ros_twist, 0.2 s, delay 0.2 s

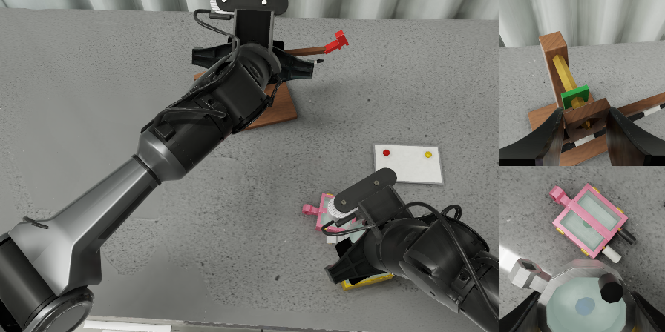R 212 -127 93, 36 15 -92, 50 -86 6, 58. L 444 29 211, 78 -7 -62, -10 -100 -1, 29. Camera -1 -5 715, 46 7 -88, 6 -100 -4

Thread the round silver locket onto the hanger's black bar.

right_twist: {linear: {x: 0.000, y: 0.000, z: 0.000}, angular: {x: 0.00, y: 0.00, z: 0.00}}
right_gripper: {position: 0.017}
left_twist: {linear: {x: 0.000, y: 0.003, z: 0.001}, angular: {x: 0.00, y: 0.00, z: 0.00}}
left_gripper: {position: 0.000}
